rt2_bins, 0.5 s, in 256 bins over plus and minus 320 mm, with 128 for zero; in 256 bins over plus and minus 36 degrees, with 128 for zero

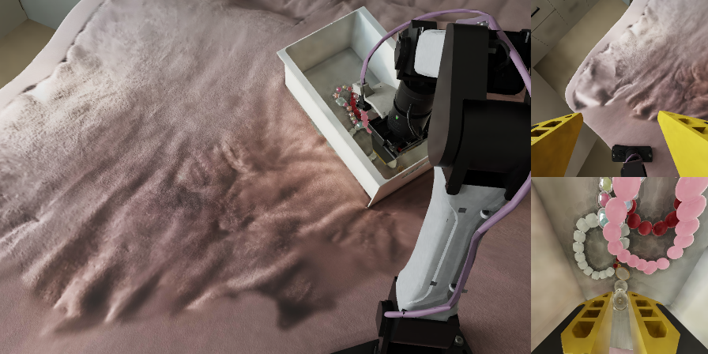R 318 -368 38, 10 -4 -99, 26 -96 7, 17. L 273 275 321, 49 2 -87, 0 -100 -2, 94. Camera -130 5 706, 56 -18 -81, -29 -96 1

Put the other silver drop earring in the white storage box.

0 128 128 128 128 128 128 217 128 128 128 128 128 128 0
